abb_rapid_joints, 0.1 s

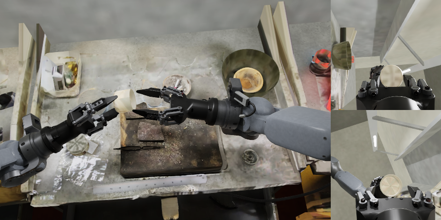R joints -158 -55 88 77 116 26 -59, 518 72 244, 11 98 16, 93 -4 -37, 75. L joints 148 34 -67 -87 -154 21 67, 516 121 241, 40 -89 21, -9 19 98, 53. Camera 147 -10 864, 48 2 -87, -2 -100 -4
T_ROB_R: MoveAbsJ [-158.4,-55.3,88.4,77.4,116.3,26.0,-58.8], vmax, fine, tool0;
T_ROB_R: g_MoveTo 75.2;
T_ROB_L: MoveAbsJ [148.1,33.7,-67.5,-87.3,-154.3,21.5,67.4], vmax, fine, tool0;
T_ROB_L: g_MoveTo 53.2;

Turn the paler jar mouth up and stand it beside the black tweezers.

T_ROB_R: MoveAbsJ [-156.9,-57.5,86.1,77.4,118.7,27.4,-58.4], vmax, fine, tool0;
T_ROB_R: g_MoveTo 71.5;
T_ROB_L: g_MoveTo 11.8;
